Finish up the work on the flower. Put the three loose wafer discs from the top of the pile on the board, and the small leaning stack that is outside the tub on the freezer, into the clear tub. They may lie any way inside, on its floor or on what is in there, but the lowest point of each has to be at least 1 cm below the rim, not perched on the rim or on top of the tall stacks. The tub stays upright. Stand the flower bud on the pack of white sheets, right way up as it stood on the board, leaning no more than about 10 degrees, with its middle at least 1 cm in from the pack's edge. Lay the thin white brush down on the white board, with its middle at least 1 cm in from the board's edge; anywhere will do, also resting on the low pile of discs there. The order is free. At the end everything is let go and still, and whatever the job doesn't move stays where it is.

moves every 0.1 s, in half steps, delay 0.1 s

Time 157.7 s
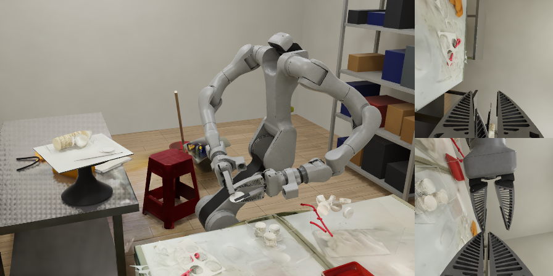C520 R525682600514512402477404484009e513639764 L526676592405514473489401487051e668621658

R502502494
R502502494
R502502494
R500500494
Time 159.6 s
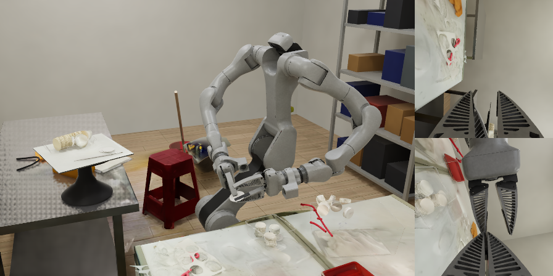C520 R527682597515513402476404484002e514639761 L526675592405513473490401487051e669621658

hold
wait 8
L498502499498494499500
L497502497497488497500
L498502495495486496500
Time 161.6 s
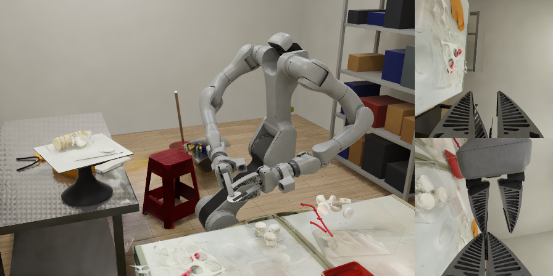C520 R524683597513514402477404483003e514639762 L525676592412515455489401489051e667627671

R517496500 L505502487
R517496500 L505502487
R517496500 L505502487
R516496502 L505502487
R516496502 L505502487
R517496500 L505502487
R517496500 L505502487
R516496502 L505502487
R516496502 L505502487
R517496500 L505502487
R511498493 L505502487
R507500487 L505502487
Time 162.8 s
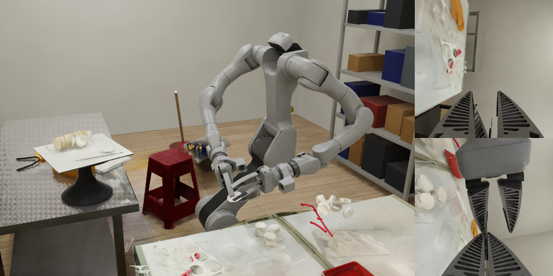C520 R524683597513514402477404483003e514639761 L525676592412514455489401489051e667627671

R507498492498496499514 L503500491
R505496498498498499512 L500500494
R504496499498500499509 L501500498
R503498499 L500500500
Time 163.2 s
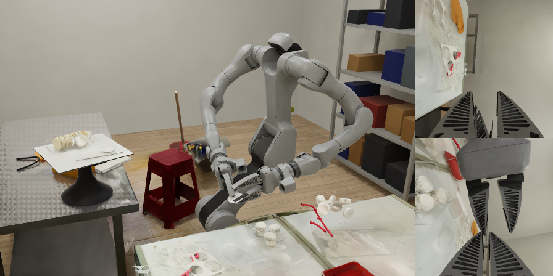C520 R525683596514513402477404484012e514639760 L525676591413514454489401490051e667627671

R504498499
R504500499
R501498509
R500496517
R497498520
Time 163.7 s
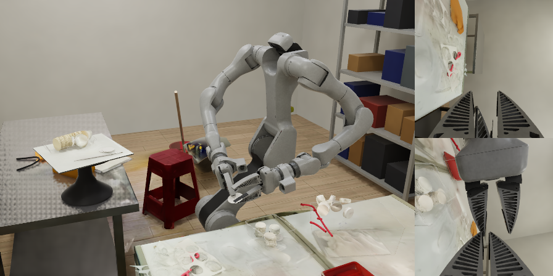C520 R525682597514512402476404484012e514639761 L525676591413514454489401490051e667627671

R495500520
R496502518
R498504516
R499502515
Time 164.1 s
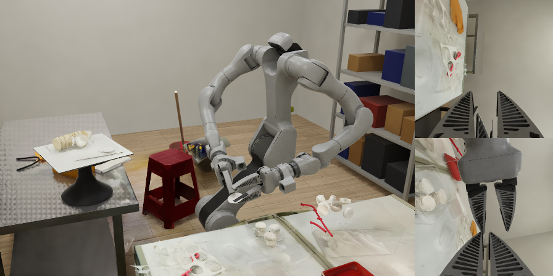C520 R524681601514512402476404484012e512639764 L525676591413514454489401491051e667627671

R497502514
R498502512
R498502512
R500502511
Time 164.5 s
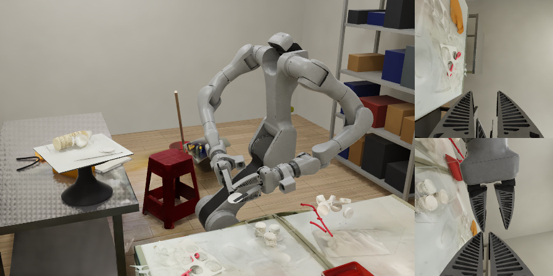C520 R524681603514512402476404484012e511639767 L525676591413514454489401491051e667627671

R499502510
R501502509
R499502508
R499504508
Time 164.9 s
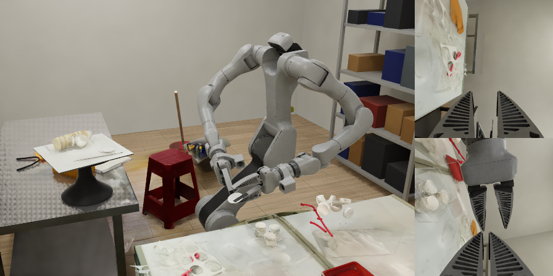C520 R524681604514512402476404484012e511638768 L525676591413514454489401491051e667627671

R500504506
R502502507
R502502507
R499502508
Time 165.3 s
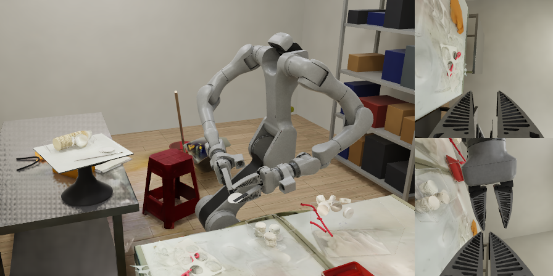C520 R524681605514512402476404484012e510638769 L525676591413514454489401491051e667627671

R500502506
R500502506
R502504507
R501504509
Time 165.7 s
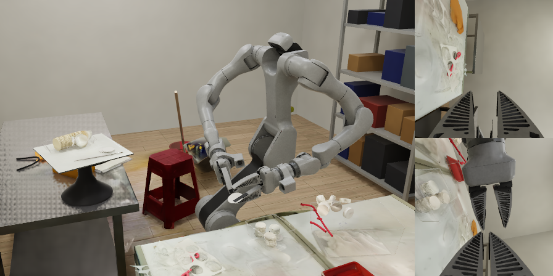C520 R523681606514512402476404484012e510638770 L525676591413514454489401491051e667627671

R502502507
R501502504
R501502504
R501504503
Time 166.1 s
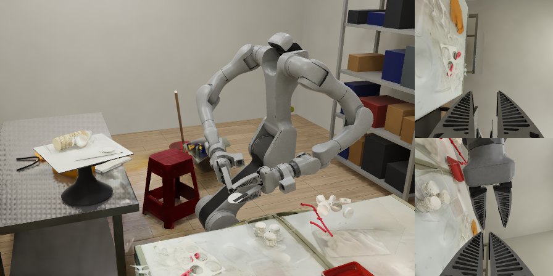C520 R523681607514512402476404484012e510638771 L525676591413514454489401491051e667627671

R501504503
R501504503
hold
hold
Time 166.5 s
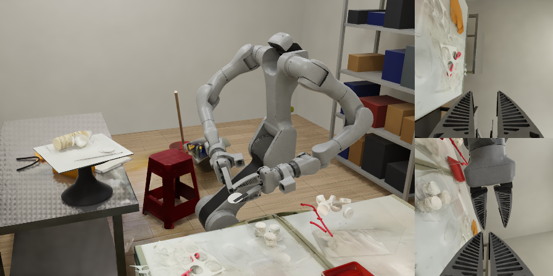C520 R523681607514513402476404484012e510638770 L525676591413514454489401491051e667627671

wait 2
R501502490
R505502480
R506502477
R507502479
R507500481
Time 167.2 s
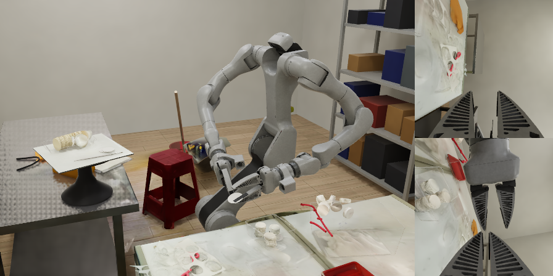C520 R524682603514513402478404484012e511638767 L525676591413514454489401491051e667627671

R507500481
R506498483
R505498485
R503496486
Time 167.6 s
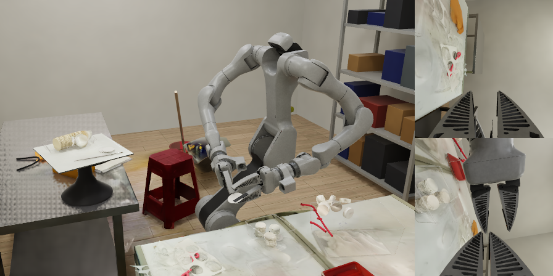C520 R525683601514513402478404484012e512639764 L525676591413514454489401491051e667627671

R501496485
R502496488
R502496488
R501496490
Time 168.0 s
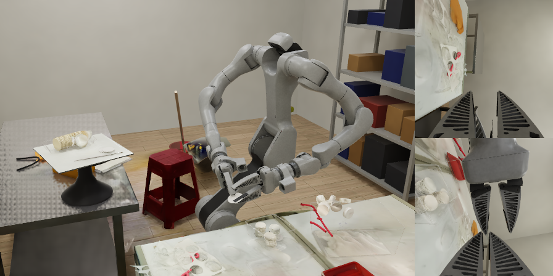C520 R525683599514513402478404484012e513639762 L525676591413514454489401491051e667627671

R501496490
R501496490
R501494492
R501494492
